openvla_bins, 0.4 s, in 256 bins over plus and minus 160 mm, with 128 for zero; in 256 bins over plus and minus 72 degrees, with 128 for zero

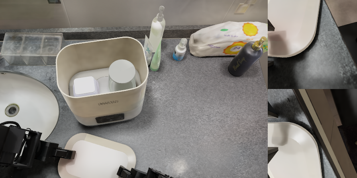R -16 270 780, -40 4 91, -84 -42 -35, 55. L -225 210 797, 44 31 84, -88 -6 48, 55. Camera 854, 4 -39 -92

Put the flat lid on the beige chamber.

120 127 132 128 128 128 132 136 132 130 128 128 128 130
